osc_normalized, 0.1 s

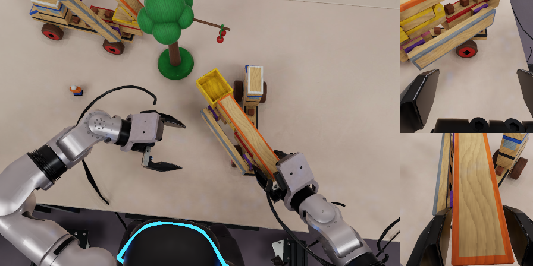R 244 -150 136, 68 53 -52, 61 -80 -2, 48. L 258 27 148, -2 -87 -50, -100 2 0, 80. Camera 75 -31 917, 27 2 -96, 9 -100 0

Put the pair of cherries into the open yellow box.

[-0.007, -0.008, 0.042, 0.000, 0.000, 0.000, -0.14, 0.000, 0.000, 0.000, 0.000, 0.000, 0.000, -0.86]
